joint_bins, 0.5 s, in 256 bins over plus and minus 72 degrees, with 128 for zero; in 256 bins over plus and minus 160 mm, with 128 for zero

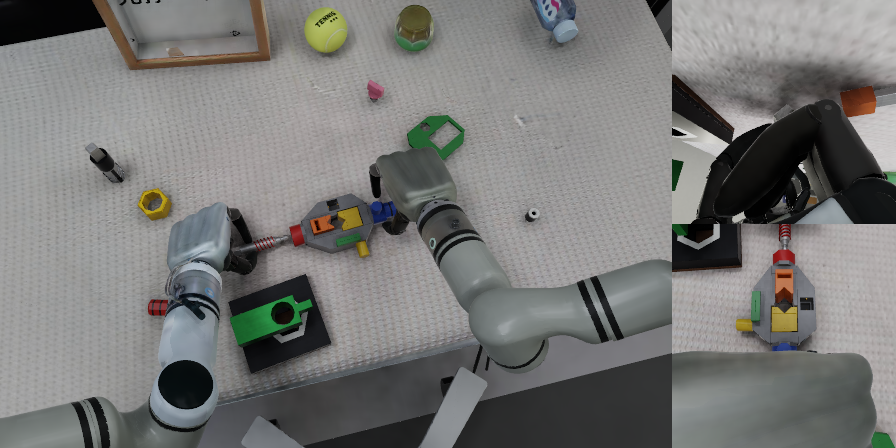R joints 53 -108 25 -94 -16 76 -66, 408 -67 28, -3 49 -87, 100 6 0, 38, tips -18 94 114, -33 126 135, -29 87 77, -41 86 60, -60 81 54. L joints -43 -100 -21 -95 18 62 47, 396 125 12, -2 -71 -71, 99 7 -10, 12, tips 14 97 106, 40 109 135, 36 84 80, 49 85 63, 64 81 53. Camera 154 62 770, 31 -8 -95, -22 -98 0

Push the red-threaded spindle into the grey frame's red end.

128 124 127 134 126 125 130 107 128 128 128 128 128 128 128 128 128 128 128 128 128 128 128 128 128 128 128 128 128 128 0 128 128 128 128 128 128 128 128 128 128 128 128 128 128 128
